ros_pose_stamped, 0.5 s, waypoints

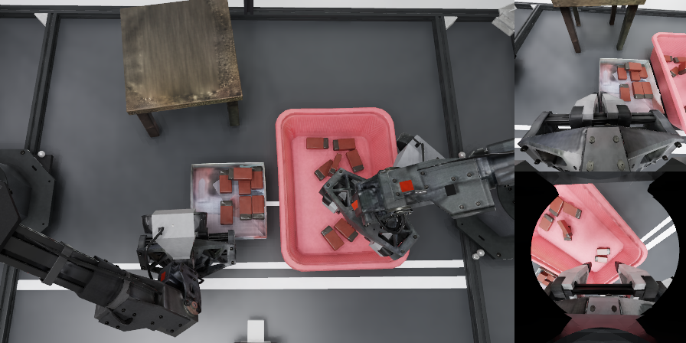R -46 -169 85, -1 0 -100, -70 -72 0, 56. L -31 110 54, 75 4 -66, 5 -100 0, 2. Camera -172 0 795, 29 -1 -96, 0 -100 1
right_pose: {position: {x: -0.0458, y: -0.1693, z: 0.0851}, orientation: {x: -0.926, y: 0.377, z: 0.003, w: 0.001}}
right_gripper: {position: 0.0556}
left_pose: {position: {x: -0.0313, y: 0.1099, z: 0.0541}, orientation: {x: -0.911, y: -0.025, z: -0.411, w: 0.009}}
left_gripper: {position: 0.0018}

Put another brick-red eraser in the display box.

right_pose: {position: {x: -0.0468, y: -0.1708, z: 0.0124}, orientation: {x: -0.920, y: 0.391, z: 0.002, w: -0.011}}
right_gripper: {position: 0.0558}
left_pose: {position: {x: -0.0313, y: 0.1099, z: 0.0541}, orientation: {x: -0.911, y: -0.025, z: -0.412, w: 0.009}}
left_gripper: {position: 0.0000}
